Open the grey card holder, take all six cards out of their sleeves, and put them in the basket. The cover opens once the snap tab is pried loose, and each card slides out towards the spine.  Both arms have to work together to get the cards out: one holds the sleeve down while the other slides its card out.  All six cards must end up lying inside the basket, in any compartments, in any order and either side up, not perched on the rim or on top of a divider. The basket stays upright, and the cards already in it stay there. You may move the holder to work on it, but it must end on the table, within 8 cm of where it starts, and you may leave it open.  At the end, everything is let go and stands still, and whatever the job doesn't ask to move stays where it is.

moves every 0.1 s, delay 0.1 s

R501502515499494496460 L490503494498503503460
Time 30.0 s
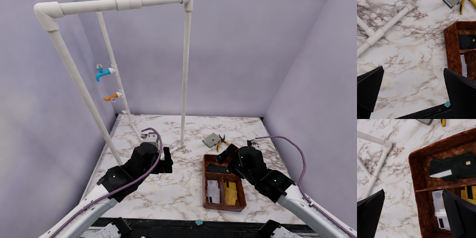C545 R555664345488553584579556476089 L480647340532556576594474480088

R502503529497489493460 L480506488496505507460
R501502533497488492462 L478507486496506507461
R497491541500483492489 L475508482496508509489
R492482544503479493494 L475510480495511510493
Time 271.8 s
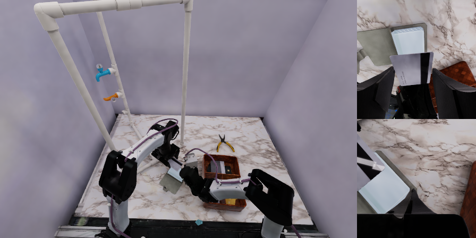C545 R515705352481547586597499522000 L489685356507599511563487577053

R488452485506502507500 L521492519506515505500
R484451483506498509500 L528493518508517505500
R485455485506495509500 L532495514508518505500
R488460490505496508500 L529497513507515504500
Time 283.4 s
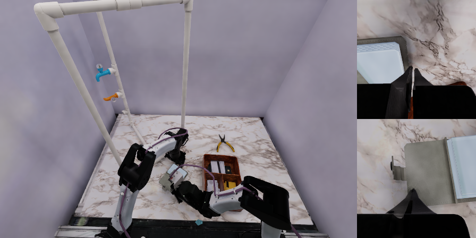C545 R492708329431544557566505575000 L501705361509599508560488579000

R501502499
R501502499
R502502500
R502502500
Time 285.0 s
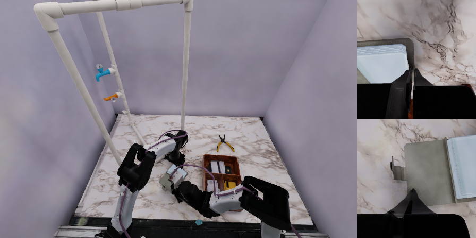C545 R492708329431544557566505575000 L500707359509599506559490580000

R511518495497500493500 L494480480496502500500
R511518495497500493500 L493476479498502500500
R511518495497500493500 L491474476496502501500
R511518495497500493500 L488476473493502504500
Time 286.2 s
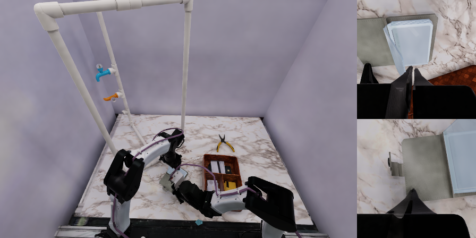C545 R495708327434549557566503575000 L494695349509599505559491580000

R501461495504507508500 L479493478499501501500
R506453489505514511500 L479494479
R509451500507520513500 L480495484
R510454513507524514500 L481498486501502500500
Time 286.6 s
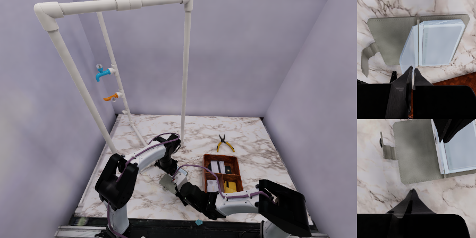C545 R502706324441555560571498571000 L488696341506600501559495581000

R510462532507526514500 L494491506501502500500
R512470540506526513500 L506485526501502500500
R505470537506522514500 L511482533501502500500
R501468537506520515500 L518489538499502501500
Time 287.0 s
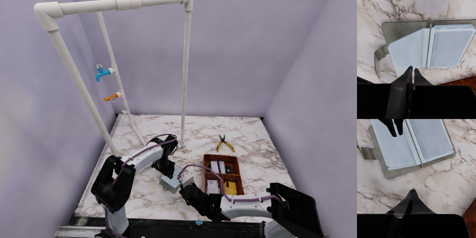C545 R510703328456553572584495555000 L487695342506600501559496581000

R496466536507518516500 L518499532497502503500
R494465537507518516500 L520505531495502504500
R490469544508521516500 L519512524496502503500
R486475546509521516500 L514515515498501502500
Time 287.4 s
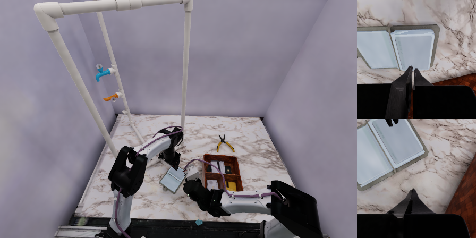C545 R517703335469552579591493540000 L493697354505600499559498581000

R483479539508517515500 L509510505
R483483535508515514500 L507502503
R481480533509513515500 L506496505
R478478534509512516500 L504495506
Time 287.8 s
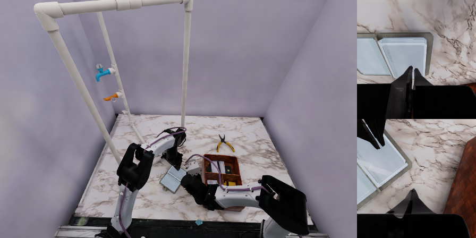C545 R519705342482551584596492526000 L495702355503600495560502580000

R479478532509511516500 L504495507
R477478528509508516500 L504495507
R474477526509505515500 L504495507
R471477524509503515500 L504495506
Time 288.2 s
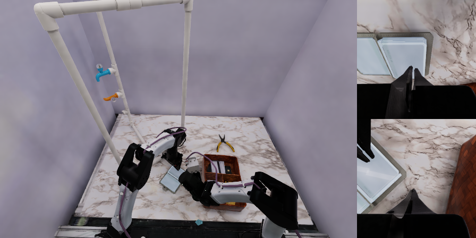C545 R520707347489551585598491518000 L495702355503600496560502580000

R470477525509503516500 L503496505
R469476525509503516500 L502498502
R469475525510502517500
R469472523510502517500
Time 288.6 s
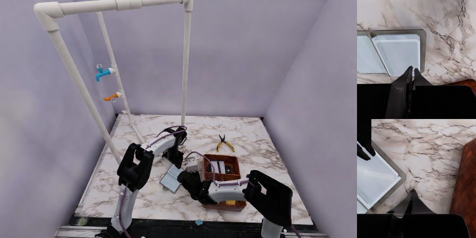C545 R520709348490552585598490517000 L497700356504600498560500580000

R471472521510502517500
R472471520509501516500
R472471520509501516500
R472472520509501516500
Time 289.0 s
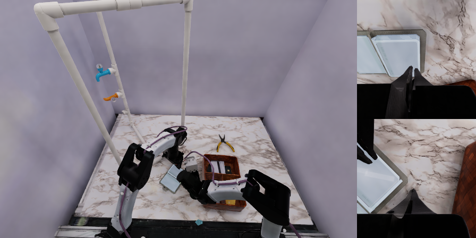C545 R519709349490551585598491517000 L497701356503600498560500580000

R472472519509501516500
R473473517509501515500
R479478513508501513500
R486484509506501510500
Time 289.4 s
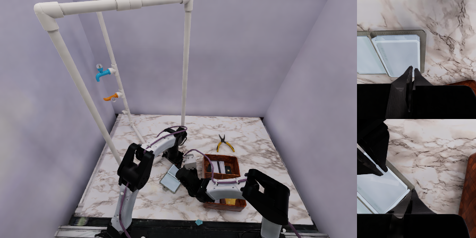C545 R515705352488547587599496516000 L497701356503600498560500580000

R491490506504501507500
R494493504503501505500
R496495503502501504500
R498497502
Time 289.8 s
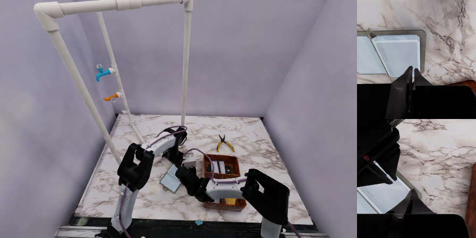C545 R512703354485543589599502515000 L497701356503600498560500580000

hold
hold
hold
hold
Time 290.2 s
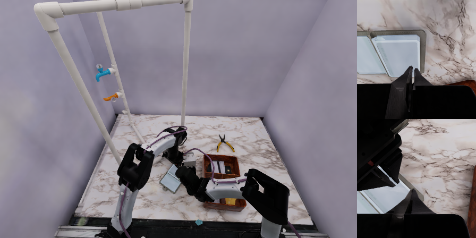C545 R511702355485541590599504515000 L497701356503600498560500580000

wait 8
R501504500500499499500 L499502501
R500507500 L499505500
R500510501500498499500 L498508501500499500500
R500512501 L498510501
R500512501500497500500 L498513501500498500500
R499512500500496500500 L497515500
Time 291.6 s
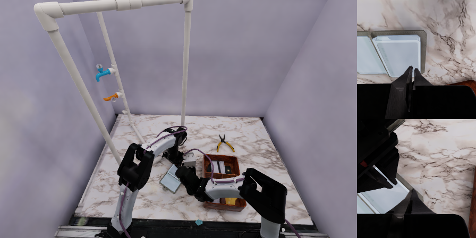C545 R512704355486542590599504514000 L496701356503600497560500580000

R499510499500496499500 L497514499
R500510497499495498500 L496513498
R501509495499495498500 L496511498
R501508495499496498500 L496511498
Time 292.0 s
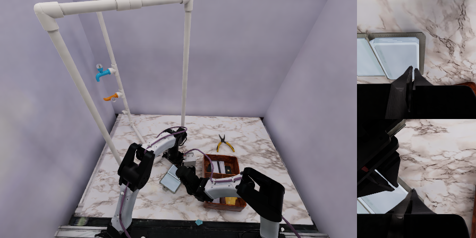C545 R511705357485541590599505514000 L497702357503600498559500581000

R501508495499496498500 L496510497
R501507495499496498500 L496509497
R501507495499497498500 L498505499
R500505497 L499502501
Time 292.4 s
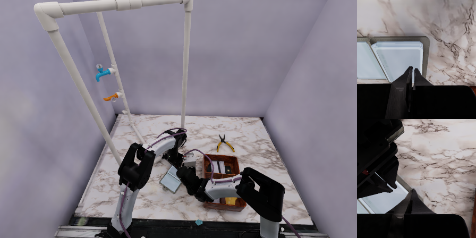C545 R512706356484541590599504516000 L496704355503600497559501581000

R499502498
R499502498
R499502498
R500502499
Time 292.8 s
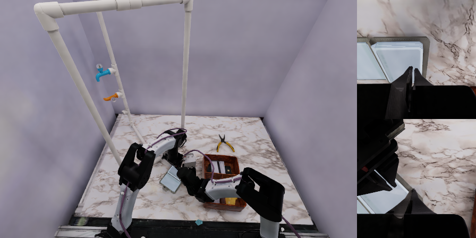C545 R512706356483541590599503517000 L496704356503600497559501581000

R500502499
R501502499
R500502499
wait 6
R506514494496498496500 L499502500499499501500
R511526489492497492500 L498504499
R511526489492497492500 L497505499499499502500
R511525489493498491500 L496506498
R510524488493498491500 L491503490497500504500
R510524488493498492500 L486501482495500505500
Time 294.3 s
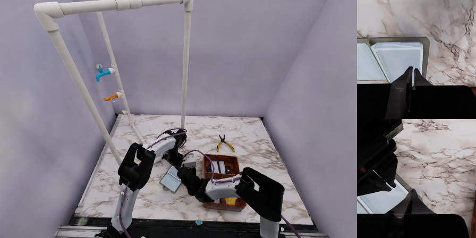C545 R512706356484541590599503517000 L496704356503600497559501581000

R511523489493498491500 L486501481495500505500
R511523489493498491500 L483501478494500505500
R511523488493498491500 L481501474493500506500
R511523489493498492500 L481501475493500506500
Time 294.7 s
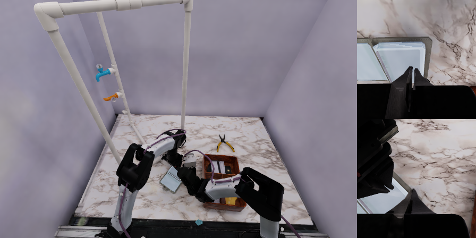C545 R512706356484541590599503516000 L496704355504600498559500581000

R511523489493498492500 L481501474492500507500
R511523488493498491500 L481501476493501507500
R511523488493498492500 L481501475493501507500
R511523488493498492500 L481501476493501507500
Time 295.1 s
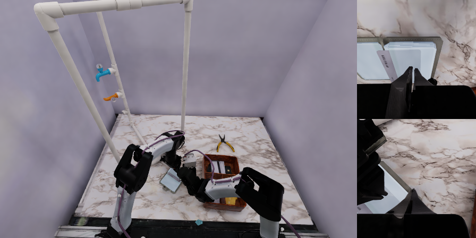C545 R512706356484541590599503516000 L494704352503600497558501581000

R511523488493498491500 L482501477493501507500
R511523489493498492500 L483501478493501507500
R511523489493498492500 L481501476493501507500
R511523489493498491500 L481501475493501507500
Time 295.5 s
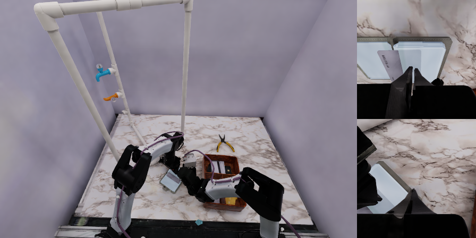C545 R512706356484541590599503516000 L492704350503600496558502581000

R511523488493498491500 L482501477493501507500
R510523488493498491500 L485501481493501506500
R511523488493498491500 L487501483494501506500
R510523489493498491500 L487501484494501506500
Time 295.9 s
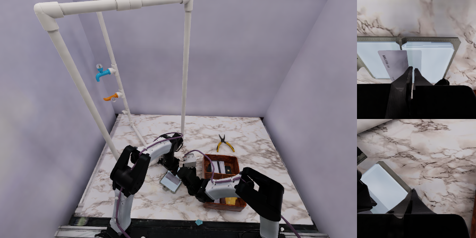C545 R512706356484541590599503516000 L491704348502600495558503581000

R510523488493498491500 L487501484494501506500
R510523488493498491500 L487501483494501506500
R511523488493498491500 L487501483494501506500
R510523488493498491500 L486501484494501506500
R510523488493498491500 L493495492499501502500
R510523489493498491500 L499490500505501498500
R510522489493498491500 L499482500505501498500
R510523488493498491500 L499475500505501498500
R511523488493498491500 L497478497502501500540
R510523489493498492500 L496481494501501500540
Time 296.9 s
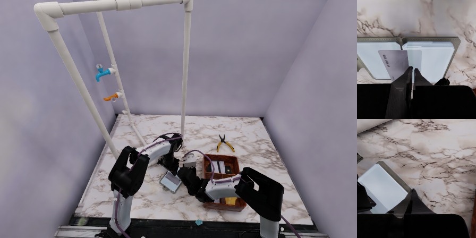C545 R512706356484541590599503516000 L491704348503600497558501582002

R510523488493498491500 L496483493501501500540
R510523488493497491500 L495485492502501499531
R510523488493497491500 L495487491503501498527
R510523488493498491500 L496488492505501497517
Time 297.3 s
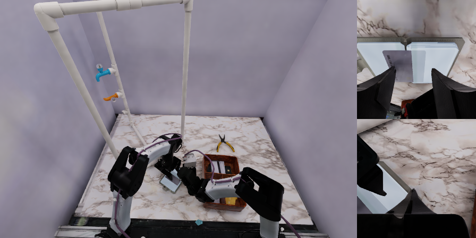C545 R512706356484541590599503516000 L490704346502600496558502582059

R510523488493498491500 L498490495507501496500
R510523488493497491500 L500489498507501496500
R510523488493497491500 L501488500505501497500
R510523488493497491500 L501488500504501498500
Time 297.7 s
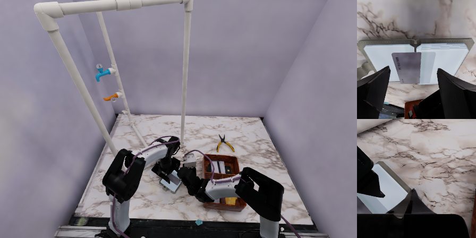C545 R512706356484541590599503516000 L488705344504600499557498582068

R510523488493497491500 L501488500503501498500
R510523488493498491500 L501487499502501499500
R510523488493498492500 L501487499
R510523488493497491500 L501488500
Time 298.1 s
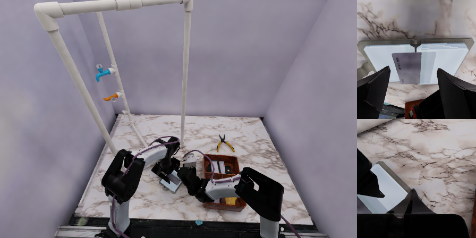C545 R512707356484541590599503516000 L488705344505600500557497582068

R510522488493497491500 L501489500
R510522488493497491500 L501492500
R510523488492497491500 L501496499
R510523488492498491500 L501498500
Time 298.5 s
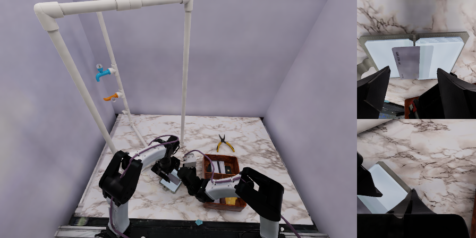C545 R512707356484541590599503516000 L488702344506600502557495582068

R510522488493497491500
R510522489493497492500 L502499502
R510522489493497492500 L502499503
R510523488493497491500 L502499504
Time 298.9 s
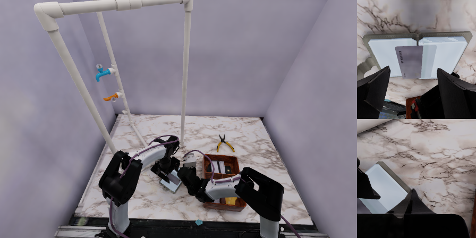C545 R512707356484541590599504516000 L488702344505600501557496582068

R510522488493497491500 L501500503
R510522488493497491500 L501501502
R510522488493497491500
R510522488493498491500
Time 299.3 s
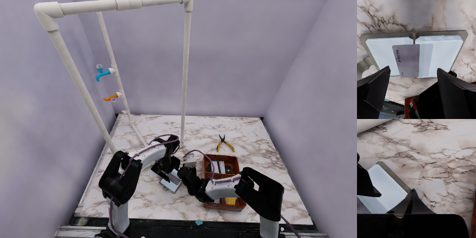C545 R512707356484541590599504516000 L488701345506600502558495582068

R510522488493498491500
R510522488493497491500
R510522488493497491500
R510522488493497491500
R510522488493497491500
R510522488493497491500
R510522488493498491500
R510522488493498491500
R510522488493497491500 L500503500
R510522488493497491500 L500505500
R510522488493497491500 L500506500
R510522488493497491500 L500507500
R510522488493497491500 L500508500
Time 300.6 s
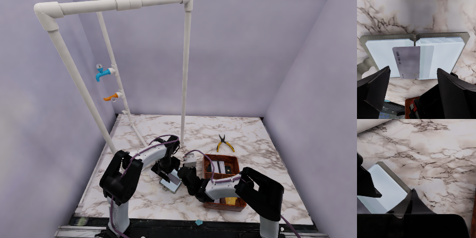C545 R512707356484541590599504516000 L488702345506600501558496582068

R510522488493497491500 L500509500
R510522488493497492500 L499508498
R510522488493498492500 L499507497
R510522488493498492500 L498505496
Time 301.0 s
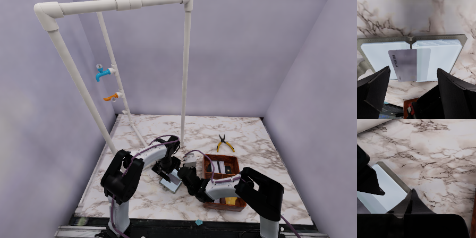C545 R512707356484541590599504516000 L489703346506600502558495582068

R510522488493497491500 L497505496
R510522488493497491500 L497505495
R510522488493497491500 L497505495
R510522488493497491500 L498505495
R510522488493497491500 L497505495
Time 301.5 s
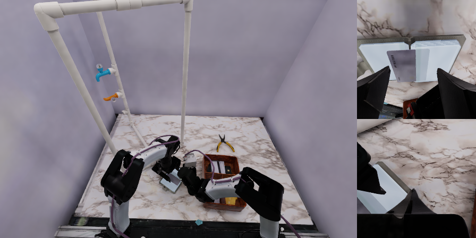C545 R512707356484541590599504516000 L489704346506600502558495581068

R510522488493497491500 L498503497
R510522488493498491500 L499501498
R510522488493498491500
R510522488493497491500
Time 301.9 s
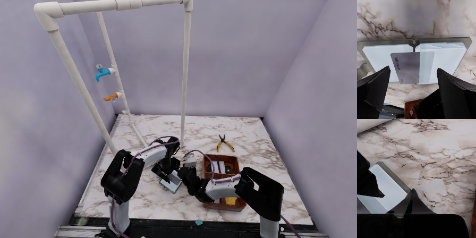C545 R512707356484541590599504516000 L488705345506600501558496582068

R510522488493497491500 L500500500500500500480
R510522488493497491500 L499500500500500500480
R510522488493497491500 L500500500500500500485
R510522488493497491500 L500500500500500500495
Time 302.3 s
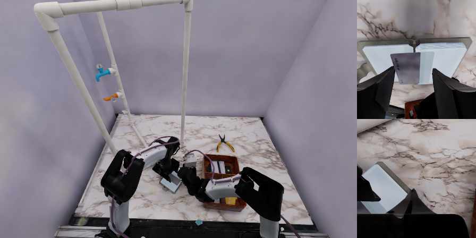C545 R512707356484541590599504516000 L488705345506600501558496582053

R510522488493498491500 L500500500501500500495
R510522488493498491500 L500500500500500500495
R510522488493497491500 L497497496500500500505
R510522488493497491500 L494493492
R510522488493497491500 L493493489
R510522488493497491500 L492493487
R510522488493497491500 L494493490
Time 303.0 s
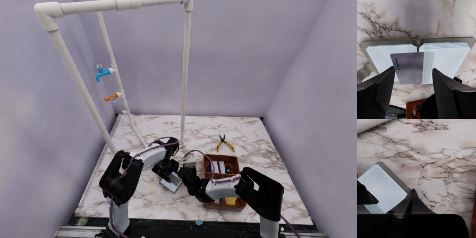C545 R512707356484541590599504516000 L487705343506600502558495582053

R510522488493497491500 L495494492
R510522488493497491500 L495494493
R510522488493497491500 L495494492
R510522488493498491500 L495494493
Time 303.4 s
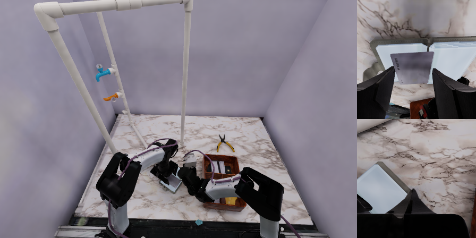C545 R512707356484541590599504516000 L486705341505600501558496582053

R509522488493497491500 L497493496
R510522488493497491500 L499493500
R510522488493497491500 L500491501
R510522488493497491500 L500491501
